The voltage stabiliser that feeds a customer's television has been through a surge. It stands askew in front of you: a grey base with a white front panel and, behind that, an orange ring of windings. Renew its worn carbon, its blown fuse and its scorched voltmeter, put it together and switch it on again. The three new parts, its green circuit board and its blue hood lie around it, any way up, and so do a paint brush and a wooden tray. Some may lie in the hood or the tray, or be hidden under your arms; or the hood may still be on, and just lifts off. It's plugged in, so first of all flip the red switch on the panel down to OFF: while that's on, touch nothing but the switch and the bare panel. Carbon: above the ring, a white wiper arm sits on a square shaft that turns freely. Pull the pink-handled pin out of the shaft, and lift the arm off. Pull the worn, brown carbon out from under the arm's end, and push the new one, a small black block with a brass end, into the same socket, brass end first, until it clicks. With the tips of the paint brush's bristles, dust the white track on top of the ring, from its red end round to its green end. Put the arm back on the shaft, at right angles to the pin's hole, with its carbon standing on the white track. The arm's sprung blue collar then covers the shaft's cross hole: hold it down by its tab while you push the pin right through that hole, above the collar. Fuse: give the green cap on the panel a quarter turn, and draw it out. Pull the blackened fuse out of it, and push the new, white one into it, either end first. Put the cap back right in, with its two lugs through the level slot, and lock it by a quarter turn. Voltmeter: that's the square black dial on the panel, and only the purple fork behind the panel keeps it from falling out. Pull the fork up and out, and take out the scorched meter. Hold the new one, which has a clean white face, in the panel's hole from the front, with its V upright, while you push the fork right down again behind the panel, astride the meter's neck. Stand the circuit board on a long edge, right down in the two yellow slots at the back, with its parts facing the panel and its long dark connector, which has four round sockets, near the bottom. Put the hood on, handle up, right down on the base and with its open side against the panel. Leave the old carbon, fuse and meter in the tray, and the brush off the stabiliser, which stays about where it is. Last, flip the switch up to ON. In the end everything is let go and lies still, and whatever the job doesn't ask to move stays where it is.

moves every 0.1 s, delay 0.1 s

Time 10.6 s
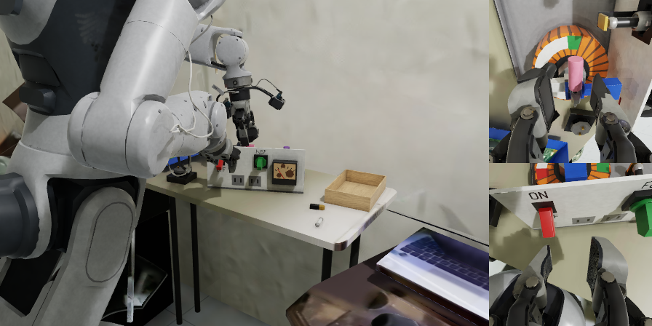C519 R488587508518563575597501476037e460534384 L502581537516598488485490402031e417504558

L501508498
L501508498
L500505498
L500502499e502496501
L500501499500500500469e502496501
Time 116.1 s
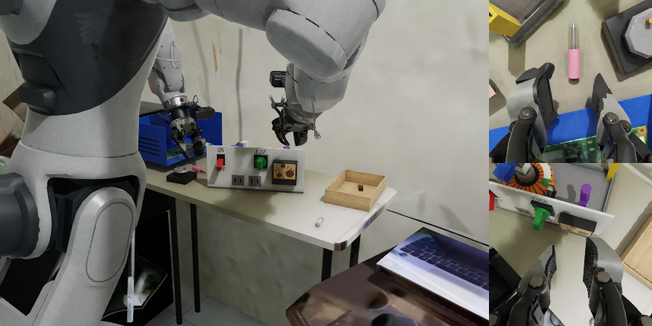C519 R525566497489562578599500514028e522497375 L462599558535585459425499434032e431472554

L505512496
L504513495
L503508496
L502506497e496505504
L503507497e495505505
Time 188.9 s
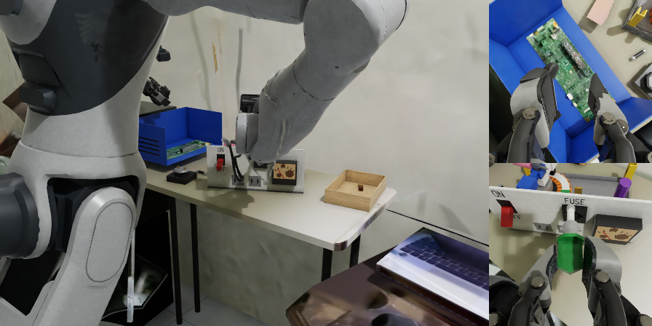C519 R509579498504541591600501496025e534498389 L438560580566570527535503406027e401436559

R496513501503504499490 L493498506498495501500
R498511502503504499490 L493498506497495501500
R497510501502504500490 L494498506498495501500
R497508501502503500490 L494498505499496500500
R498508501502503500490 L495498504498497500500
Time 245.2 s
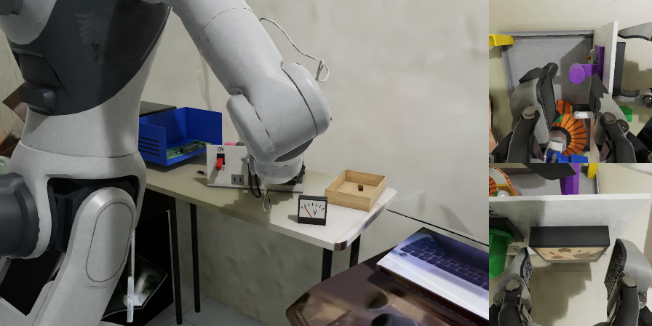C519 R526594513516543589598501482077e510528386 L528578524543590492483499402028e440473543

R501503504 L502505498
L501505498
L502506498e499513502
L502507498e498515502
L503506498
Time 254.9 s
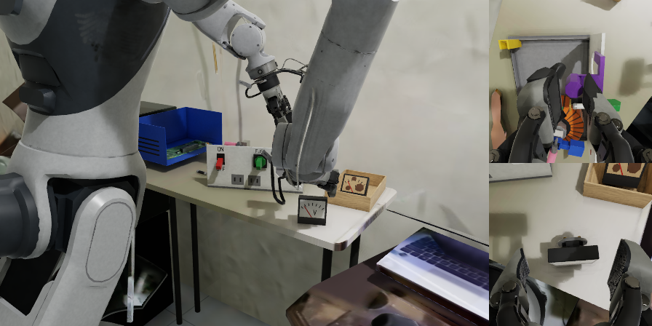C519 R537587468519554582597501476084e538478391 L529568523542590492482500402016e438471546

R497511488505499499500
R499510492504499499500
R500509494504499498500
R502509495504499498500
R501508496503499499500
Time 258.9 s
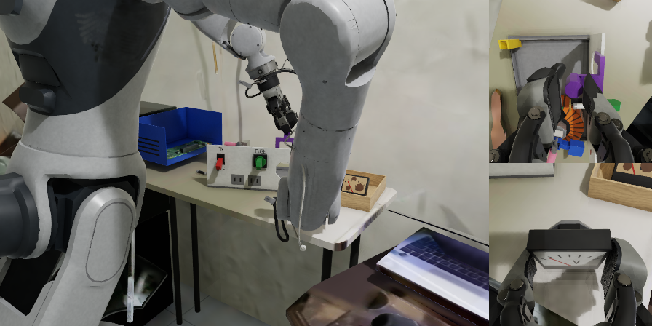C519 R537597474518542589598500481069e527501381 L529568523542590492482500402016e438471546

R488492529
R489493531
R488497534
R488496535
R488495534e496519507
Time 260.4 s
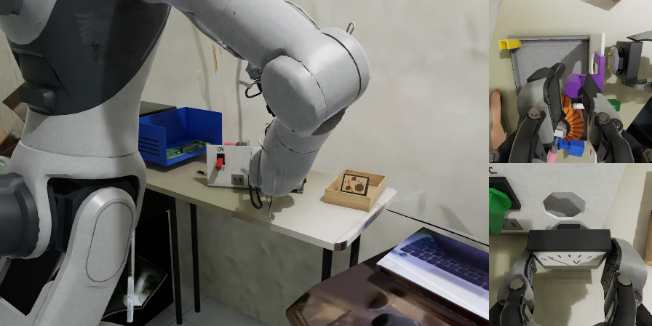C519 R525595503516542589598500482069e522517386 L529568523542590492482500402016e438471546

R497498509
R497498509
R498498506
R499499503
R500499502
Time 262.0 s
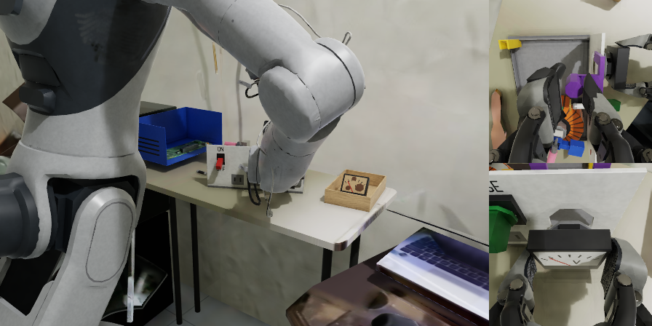C519 R525594508515541590599500483070e521520388 L529568523542590492482500402016e438471546

R502500509
R502499508
R501499507
R501500507
R501501507
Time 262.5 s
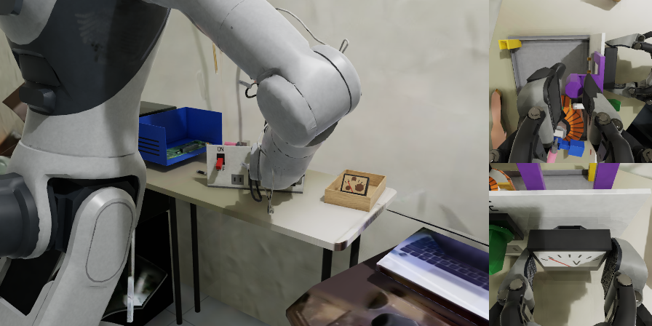C519 R526594512515541590599501483070e521522390 L529568523542590492482500402016e438471546

R501501506
R500501503
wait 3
L500504500
L500508500
L500511500
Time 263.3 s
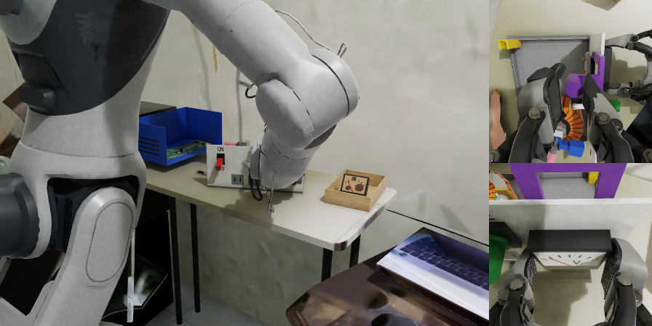C519 R526594514515541590599500483070e521523391 L529569523542590492482500402016e438472546

L500511500
L500511500
L500511500
L500512500e499514502
L500513500e498516502
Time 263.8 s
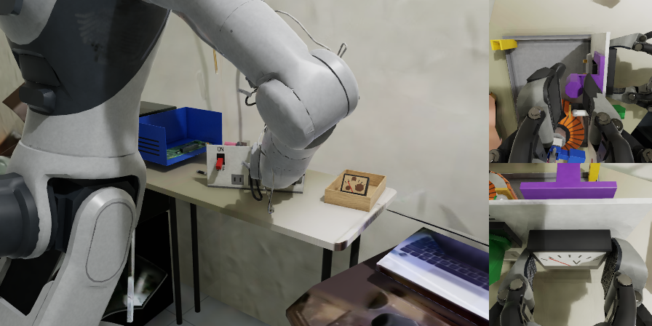C519 R526594514515541590599500483070e521523391 L529574523542590493482500402016e439475545

L500514500
L500512501
L500509500
L500508500
L501508500
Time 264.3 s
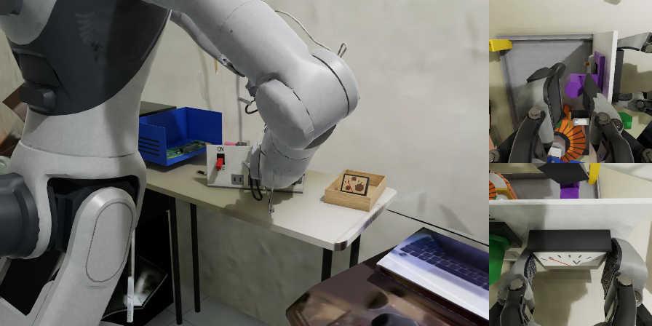C519 R526594514515541590599500483070e521523391 L529579523542590492482500402016e439481545

L500507500
L500507500e498510502
L500507500e497511502
L500505500
L500503500
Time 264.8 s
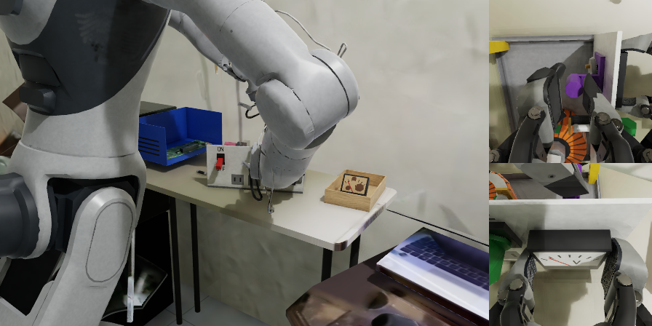C519 R526594514515541590599500483070e521523391 L529582523542590492482500402016e438484545

L499503500
L499502500
L499502500
L499503500
L499503500
L499502500
L499502500
L499503500
L499503500
L499502500
L499502500
L499501500
L499500500
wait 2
R500500501500500500514 L499500500500500500514
R500500501500500500507 L499500500500500500513
L500500500500500500511
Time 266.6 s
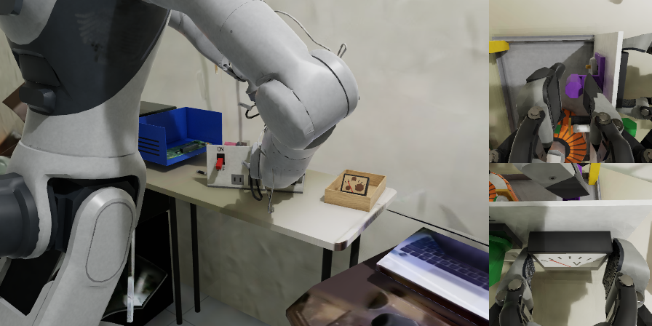C519 R526594514516540590599500483079e521523391 L529582523542590492482500402026e438484545

hold
hold
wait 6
R498496489 L497490500
R497491479 L495481501
R496484475499498500495 L492475503
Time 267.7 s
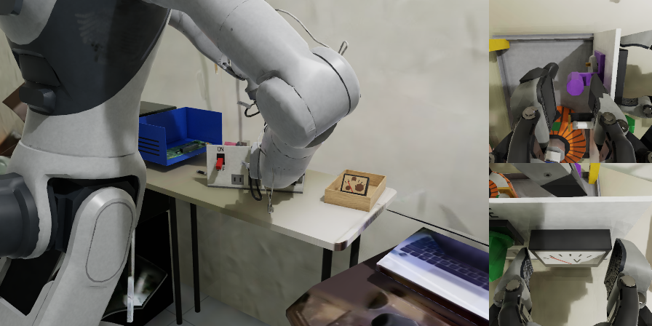C519 R525593510515540590599501483077e522519390 L528578523542590492482500402028e436481548

R495479476497496499495 L489475504500499499500
R497472485494492497494 L478482508499496498500
R498468494492489496494 L470490512498495498500
R501469500494490496494 L470496512498495499500
R500471503495491496494 L470497512499495499500
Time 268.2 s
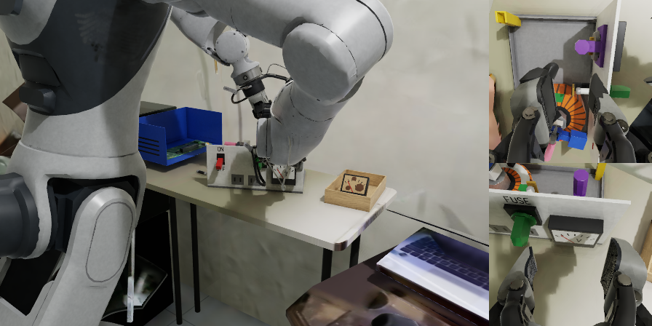C519 R523581504505549587600496496067e530503386 L518571528545589494489499401028e427474557

R498473503493491496494 L467497512498495498500
R497471504493490496494 L464497514498494498500
R494474507494489496494 L464497514498493498500
R491479510494490496494 L465496513498494498500e471489515
R489480513494490496494 L465497514498494499500e470488513
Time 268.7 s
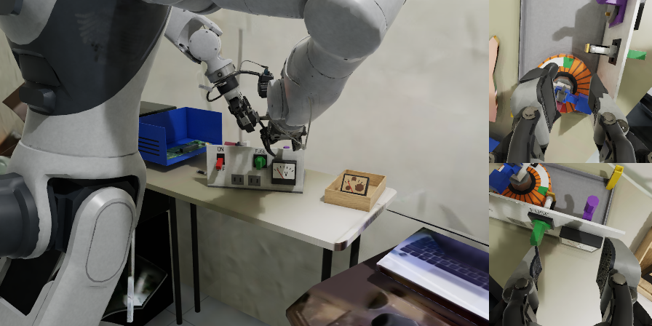C519 R521571505494561579599492514057e534495388 L501569534549587496500496400028e413470566

R483484519495490497494 L465497515499494499500
R479489524495490497495 L464497514498493498500
R474491527496491498500 L464497514498494498500
R472491529496491498500e499542528 L464497515498494498500
R470494530495490498500e500540536 L465496515498493498500
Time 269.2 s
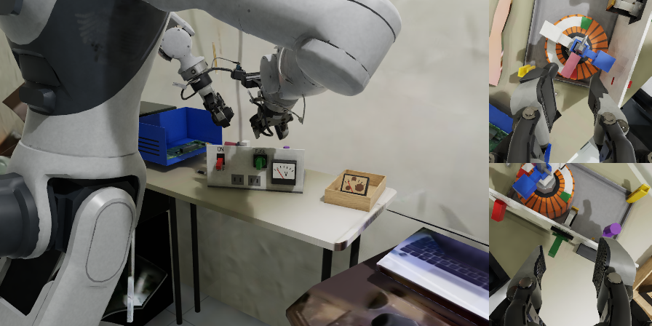C519 R510569513485572568594490532050e533508394 L484568542552585499510493401028e397467572

R471495531495489497500 L465497514498493498500e465492504
R481494522499494499500 L479498508499496499500e480493501
R480495521499494499500 L478498508499496499500
R477500522495492497500 L472496511499495498500
R470497529494490498500 L464497515498493498500
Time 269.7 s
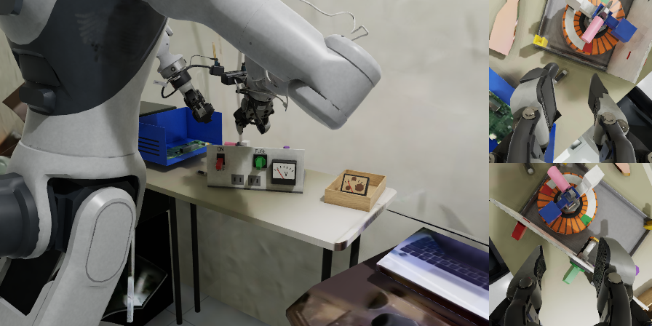C519 R499569523479579557588489546050e532522411 L470567548554584503519490402028e381465573

R469496530494490498500 L465497515498493498500
R469497530495490498500 L465497514498494498500
R468498529495490498500e499502555 L466496513498494498500
R469500528494490498500e500495556 L466496514498493498500e459495488
R472501528493489497500 L466496514498493498500e458497485
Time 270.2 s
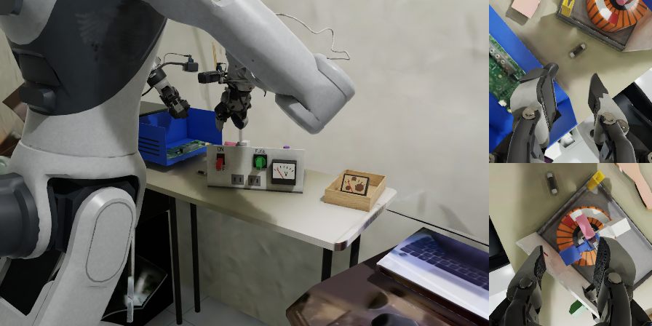C519 R485570535474587543578493562050e529528436 L453565555557582506530487405028e359464569

R471502527493489497500 L465496515499493498500
R473510524494491497500 L465496514498493498500
R476519520495492498500e494487538 L466496513498493498500
R479526516495492498500e495485535 L467496515498492497500
R491515511497495497500 L481497508498495498500
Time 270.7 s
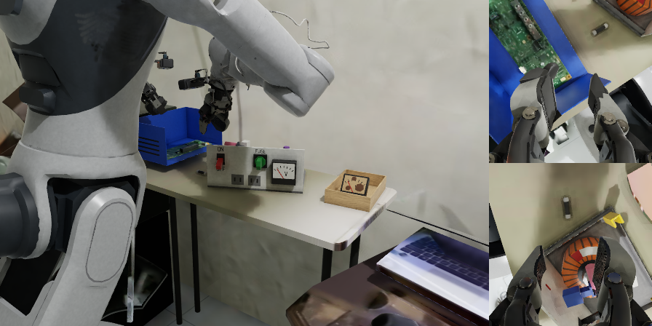C519 R474578545473592528567497574050e525526456 L435564563558581511539484410028e336470556

R493517506498497499500 L483497508499495497500
R493522505498497499500 L479496509499496498500
R493526503497497499500e495497511 L479496510498493497500
R492521502498497500500e497495511 L484494511499495497500
R498513503 L487498506499497498500
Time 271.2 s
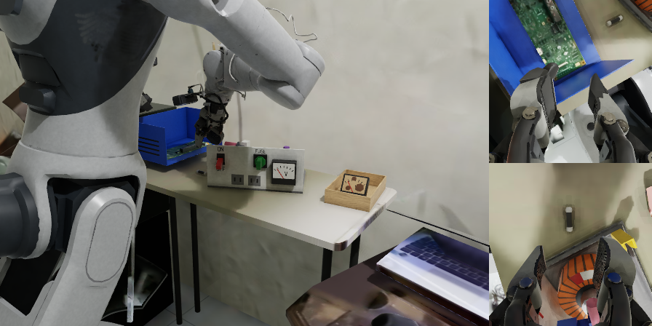C519 R471588547473593523563499578050e523524463 L426562567560579513545480413028e318488536

R498510502499499500500 L489499506500497499500
R497509502 L490500504
R496508502499499500500 L491500503499498500500
R496508501 L492500503
R496507501500499500500 L493499503499498499500
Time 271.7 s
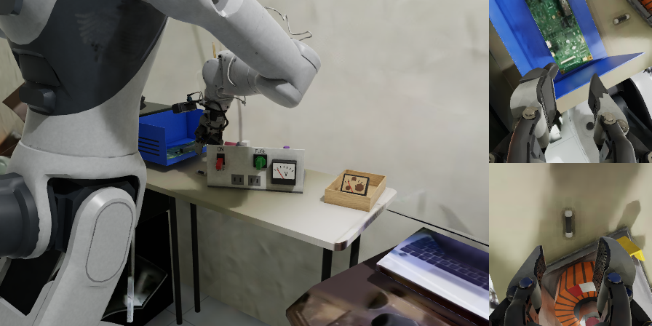C519 R470592548473594521561499579050e521524465 L421562569560579515548480415028e315491528

R497507501 L493499503
R497507501499499500500 L493500502
R497506501 L494500502
R497502501 L497500501
R498500500
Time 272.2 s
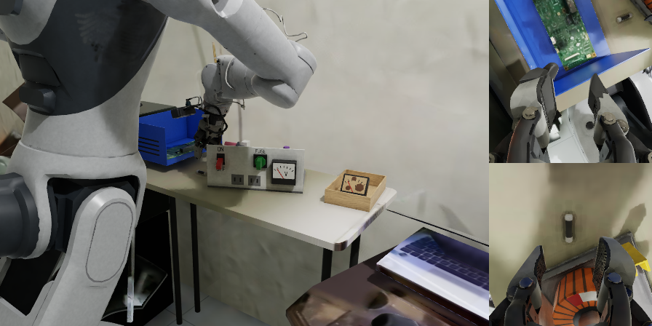C519 R470595549474594520561500580050e520524466 L419562570560578515549479415028e314492525

hold
hold
R495509502499500499477
R491517503498500498477
R491514502498500498486
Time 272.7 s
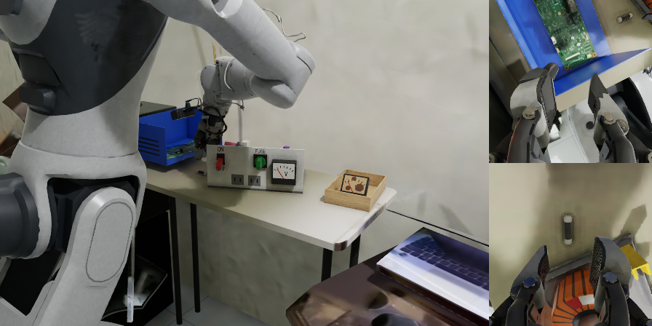C519 R469599549476595519561500580029e518525467 L419562570560579515549479415028e314492525

R493512502
R495512503
R495513502499501499500
R496509501
R496507501
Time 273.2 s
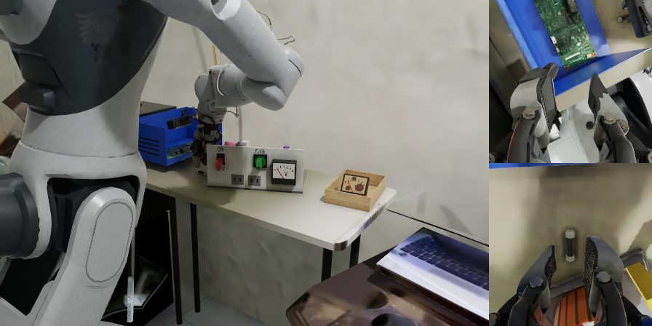C519 R467604550478596518561500579028e514526470 L419562570560579515549479415028e314492525

R497507501
R498505501
R498505501
R498505501
R497506500
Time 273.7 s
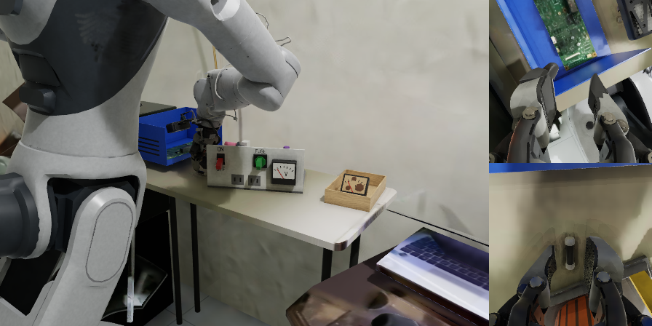C519 R466607551478596518561500579028e512527470 L419562570560579515549479415028e314492525

R497506501
R498504501
R499502500
R499500500500500500472
R499500500500500500472
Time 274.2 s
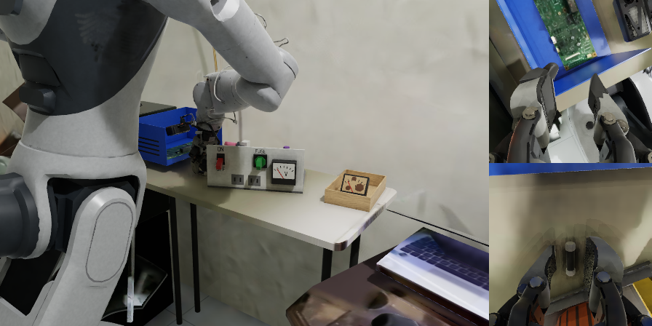C519 R466608551478596518561500579016e512527471 L419562570560579515549479415028e314492525

R499500500500500500484
R499500500500500500493
R499500500500500500493
R499500500500500500493
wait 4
R501488500
R502475500
R505461502
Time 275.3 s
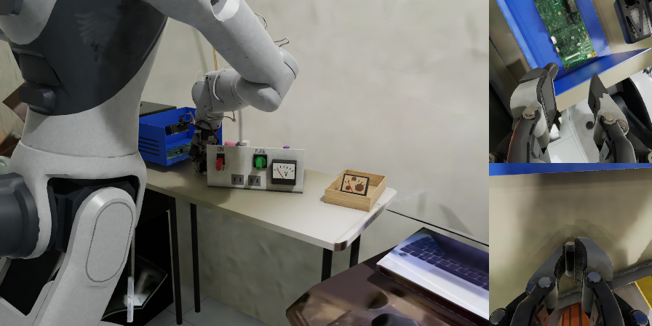C519 R465604550478596517561500579008e513526470 L419562570560579515549479415028e314492525

R508455503501501501493
R510449502502503501493
R512444501502505501493e527474498
R519444498503507502493e532470495
R529446497504508500493
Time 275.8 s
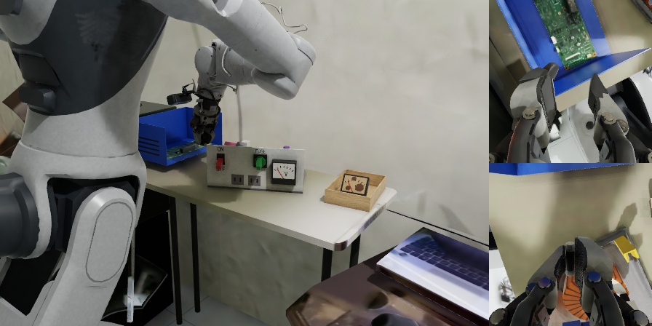C519 R469580549476595520566501575008e523519468 L419562570560579515549479415028e314492525

R535465493503510501493
R535479491503510502493e528482476
R538489488502511502493e528481473
R541493489502511501493
R540497488502511502493
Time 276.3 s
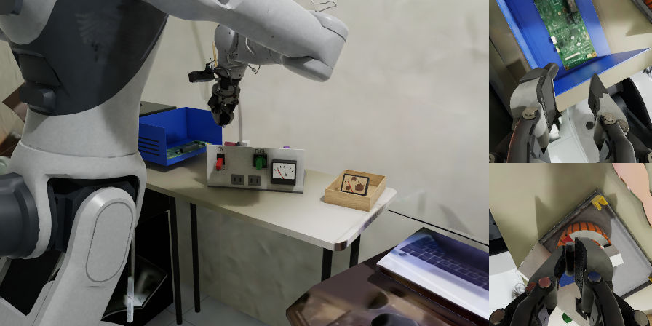C519 R485569544478594527579501562008e535510458 L419562570560579515549479415028e314492525

R538500488503511502493
R524501491502507502493
R524501491501507502493e511491480
R529499490502509502493e512489476
R540500488502511501493
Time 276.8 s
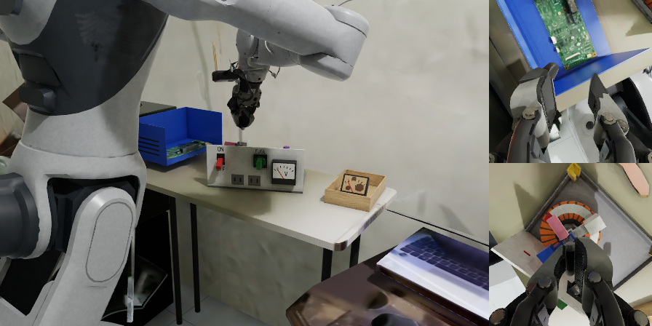C519 R499570540479592534587502549008e541508446 L419562570560579515549479415028e314492525

R526499492501507501493
R525500491501507502493
R529500490502509503493
R538501487502511502493
R524500491501507501493
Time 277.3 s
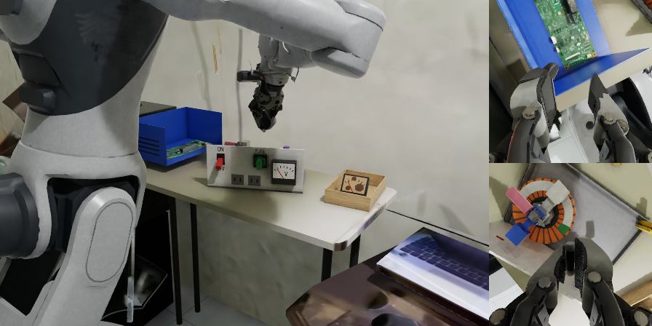C519 R514570535482590539593504536008e544506435 L419562570560579515549479415028e314492525

R524500491502507502493
R529500490503509503493
R538501486502511502493
R525501491501507501493
R525500491501507501493
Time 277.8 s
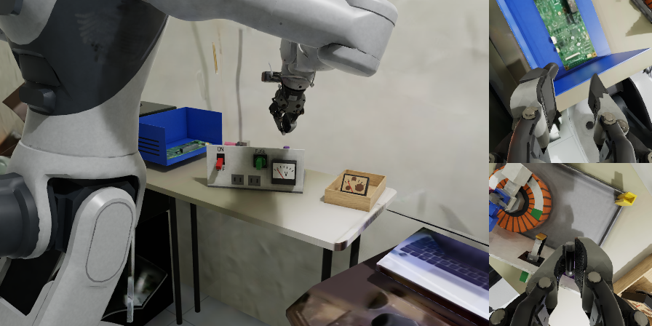C519 R527571530485589544597505523008e545504425 L419562570560579515549479415028e314492525

R530500490502509502493
R540501487502512502493
R526501491501508502493
R525500491501507502493
R530500490502509502493
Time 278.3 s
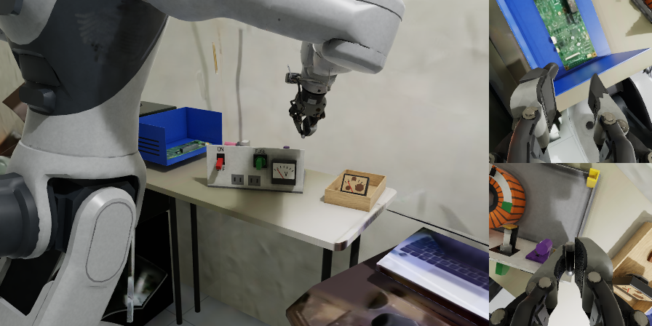C519 R539571526487587548599509510008e545502418 L419562570560579515549479415028e314492525

R540501486502512502493e501489484
R526500491501508501493e501491490
R527500491501507501493
R531500491503509502493
R540502487502512502493
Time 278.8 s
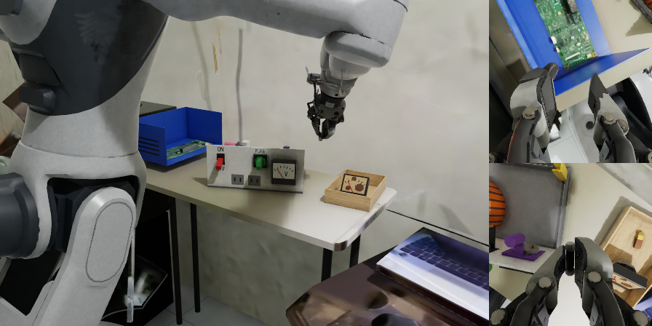C519 R553572521492585552599512495008e545499414 L419562570560579515549479415028e314492525

R525501491501507501493
R523508495501506501493
R526516497502508502493
R528519496502508502493
R519525500501505501493
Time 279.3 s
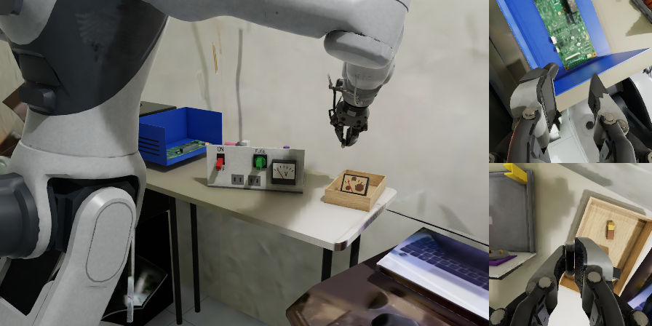C519 R567577518497583555597515482008e544500413 L419562570560579515549479415028e314492525

R515531504501504501493
R509529505500503501493
R508529505500503501493
R507527507
R506526505500502501493
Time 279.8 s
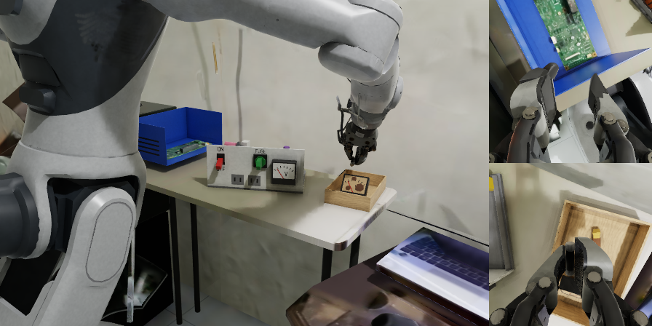C519 R572591520499583556596516477008e543505419 L419562570560579515549479415028e314492525

R504515504
R502512503
R501512503
R501513503
R500508502
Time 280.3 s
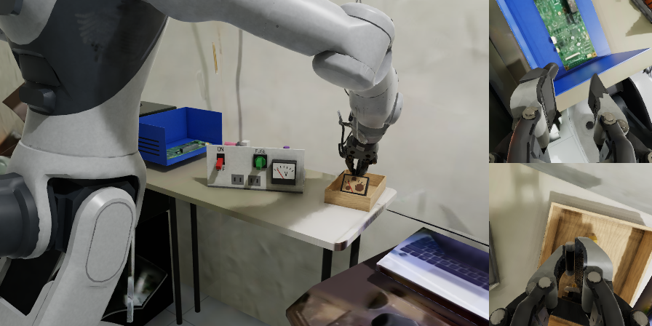C519 R574598522500583556596517476008e542509423 L419562570560579515549479415028e314492525

R501506502
R501506502
R500507502
R500507502
R500507501
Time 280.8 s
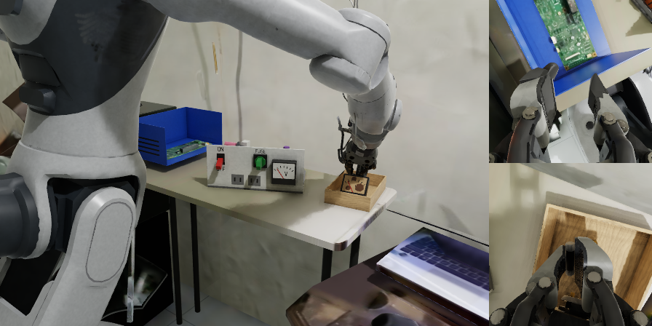C519 R574601522500583556596517476008e542511426 L419562570560579515549479415028e314492525

R500506501
R500504501
hold
hold
hold
